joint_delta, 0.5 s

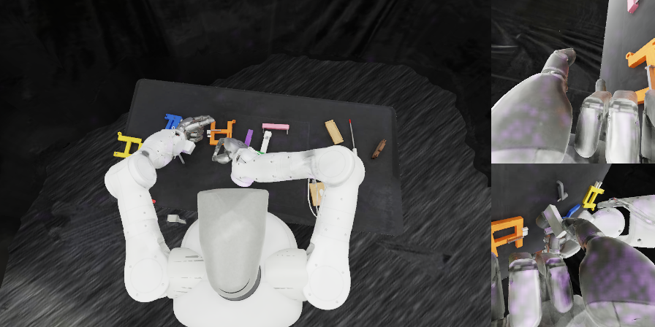R joints 102 -14 -35 101 -23 -40 -32, 425 104 170, -4 64 -77, -91 29 28, 14, tips -41 -84 195, -41 -105 196, -24 -78 98, -3 -82 92, 18 -87 80. L joints 92 -22 -70 58 51 18 15, 593 135 108, 24 -97 -9, 50 20 -85, 52, tips -50 63 200, -49 125 200, -25 75 101, -5 78 96, 15 80 86. Camera 42 -27 1288, 30 1 -96, 2 -100 -1

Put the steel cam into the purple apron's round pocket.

R534466502543645436524486t500500500r500500500 L507502496506495495499503t500500500l500500500
